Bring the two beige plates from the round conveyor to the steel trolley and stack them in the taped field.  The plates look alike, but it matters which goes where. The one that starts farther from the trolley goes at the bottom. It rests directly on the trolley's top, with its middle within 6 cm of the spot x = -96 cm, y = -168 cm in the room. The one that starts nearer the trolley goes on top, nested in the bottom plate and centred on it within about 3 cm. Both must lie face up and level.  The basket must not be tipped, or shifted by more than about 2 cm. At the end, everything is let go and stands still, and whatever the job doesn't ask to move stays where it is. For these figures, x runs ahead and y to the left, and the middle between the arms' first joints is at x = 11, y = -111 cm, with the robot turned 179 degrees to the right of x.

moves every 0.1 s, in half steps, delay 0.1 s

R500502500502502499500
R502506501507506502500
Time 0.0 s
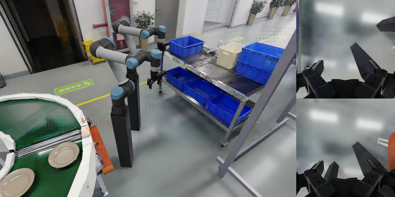C540 R517698528499600502427501432085 L535696673497600499426498433085

R504512501515512502500
R509516502526518503500
R512520499534524503500
R518520499541532505500
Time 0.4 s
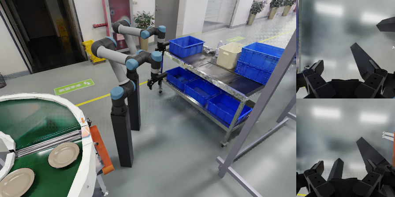C540 R518700528499599516420508440085 L535696673497600499426498433085

R523516493547540503500
R532508487554548501500
R541500476560554498500
R551492461563560497500
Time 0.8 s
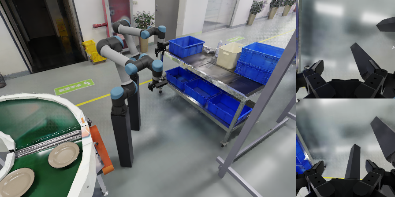C540 R524701526506589546408523469085 L535696673497600499426498433085

R558480442567566494500
R564470416570574491500
R564460387569580487500
R558456353568586485500
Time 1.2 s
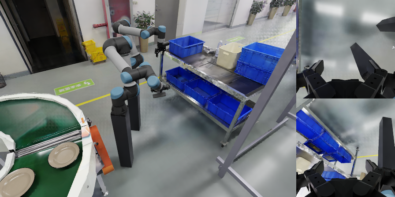C540 R533697515532566568406530515085 L535696673497600499426498433085

R547452319567590481500
R527454287567594479500
R501458259564596478500
R468468239562598476500
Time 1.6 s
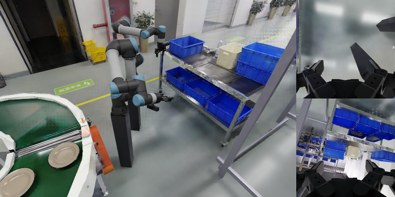C540 R541688476580528553441518579085 L535696673497600499426498433085

R433478226559598475500
R398492225556598476500
R364506233552594477500
R336522251548590478500
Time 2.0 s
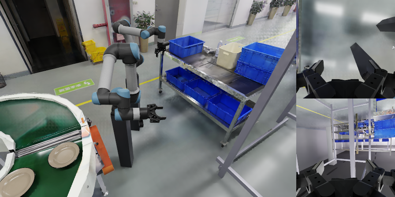C540 R525685427600504501499490600085 L535696673497600499426498433085

R314534276544586479500
R305542308540580480500
R303548339537572483500
R314550370531564485500
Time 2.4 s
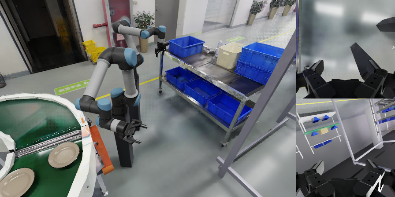C540 R491691390588498452544464582085 L535696673497600499426498433085

R331550400527554486500
R359544427521544488500
R393536453516532491500
R434524473511520495500
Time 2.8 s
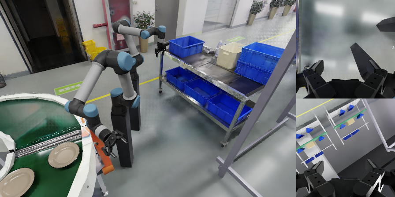C540 R465699375570500428562450560085 L535696673497600499426498433085

R470514490506510498500
R491506498
R498504501
hold
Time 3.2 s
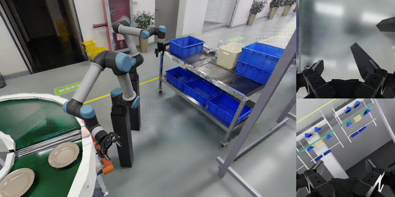C540 R461700374567502426564448557085 L535696673497600499426498433085

hold
R488506495502502499500
R452512476507508496500
R397524450516518491500
R336540428525528485500
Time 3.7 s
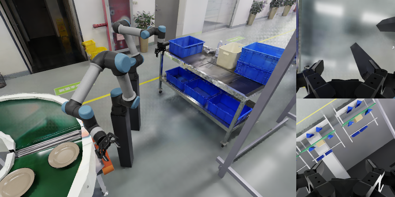C540 R453702370564503423565445552085 L535696673497600499426498433085

R282556420534536480500
R236572425539544475500
R197588442541550470500
R294564469528534480500
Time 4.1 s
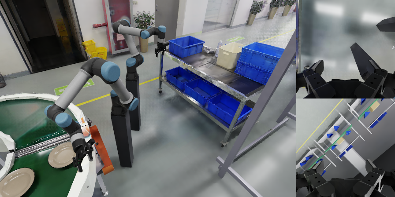C540 R410713357543514411565427520085 L535696673497600499426498433085

R279574490526534476500
R247590511531540470500
R273580512528536473500
R278586538528536473500
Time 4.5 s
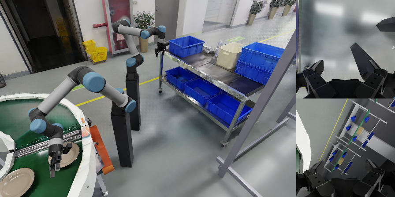C540 R366728357524525406554416491085 L535696673497600499426498433085

R261600565529540469500
R286590560525536472500
R306590579523534473500
R308596602524536468500
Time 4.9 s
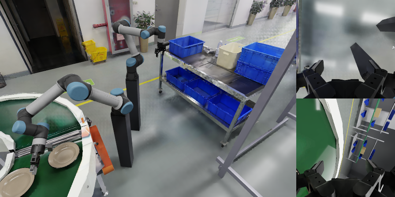C540 R334741366511536407537412471085 L535696673497600499426498433085

R328586590522532473500
R356582595518528474500
R370578601516526475500
R343596629518534468500
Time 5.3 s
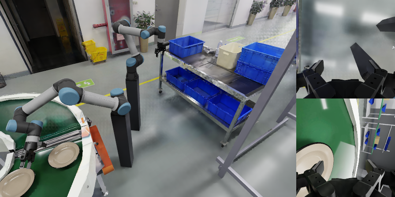C540 R301757385500547412513412453085 L535696673497600499426498433085

R390574604514526475500
R434548567508516485500
R471524531504506493500
R494510508
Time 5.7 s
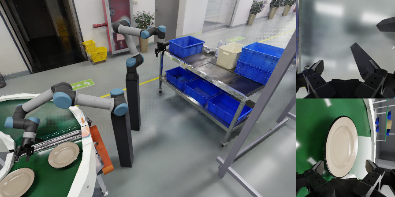C540 R286767399495553415497415447085 L535696673497600499426498433085

R501504502
R501504502
hold
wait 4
R502512499498500501460
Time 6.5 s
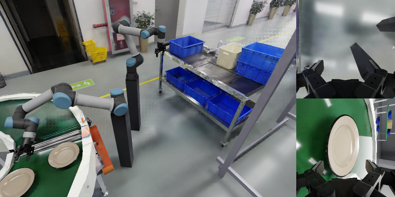C540 R286767399495553415497415447085 L535696673497600499426498433085

R503524497496500501460
R503534497496500501460
R501534498496500499465
R502524499498500499480
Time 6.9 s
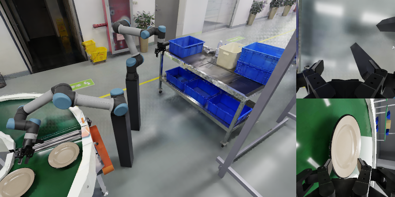C540 R286772399495551414497414449042 L535696673497600499426498433085

R502524499496500499490
R503528497
R503534497496500499500
R503534497496500499500
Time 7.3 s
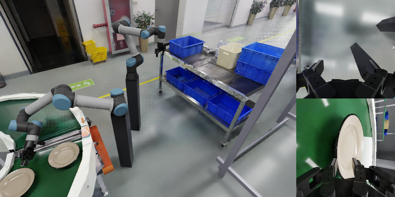C540 R287777398495549413497413451032 L535696673497600499426498433085

R503524497
R501520487
R500516479
R500518471
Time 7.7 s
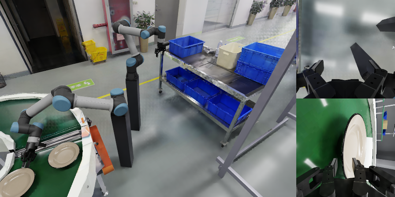C540 R287781397495548412497412452032 L535696673497600499426498433085

R500518469
R500518469
R499516473
R500512477
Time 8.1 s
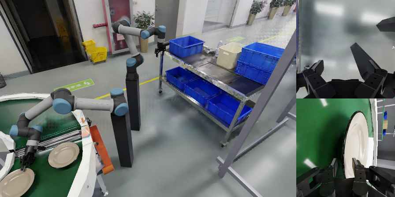C540 R287784392495548412497412452032 L535696673497600499426498433085

R500510477
R501506483500500500468
R502502491500500500468
R501500498500500500470
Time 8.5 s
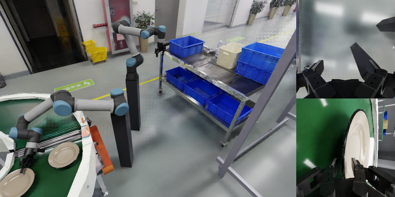C540 R286785390495548412497412452014 L535696673497600499426498433085

R501500498500500500486
R501500498500500500491
R501500498500500500491
R501500498500500500491
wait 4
R501488498
R501476498
R501466498
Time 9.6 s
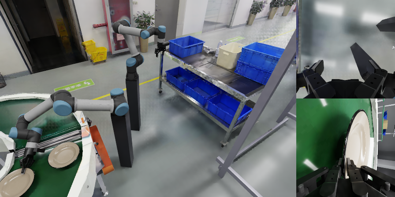C540 R286784390495548412497412452008 L535696673497600499426498433085

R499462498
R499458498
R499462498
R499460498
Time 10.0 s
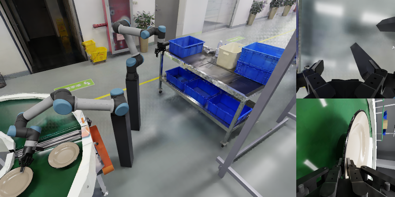C540 R287779390496548412496412452008 L535696673497600499426498433085

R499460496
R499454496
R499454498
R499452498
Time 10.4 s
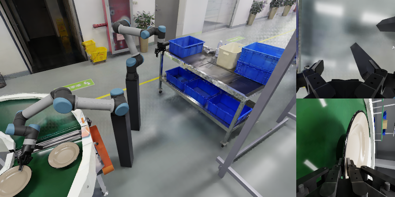C540 R287774390496548412496412452008 L535696673497600499426498433085

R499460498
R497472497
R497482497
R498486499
